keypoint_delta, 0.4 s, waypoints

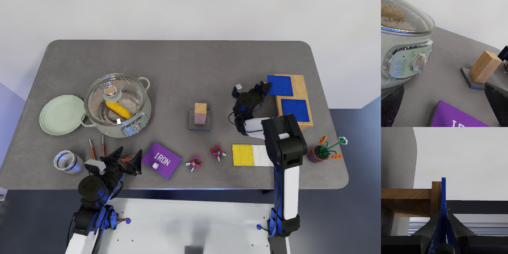R 327 740 524, 74 0 68, 0 -100 0, 5. L -210 724 234, 38 21 90, 87 -43 -26, 88. Camera 855, 0 91 41, 100 0 0

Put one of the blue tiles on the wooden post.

R498463496497495503497504503
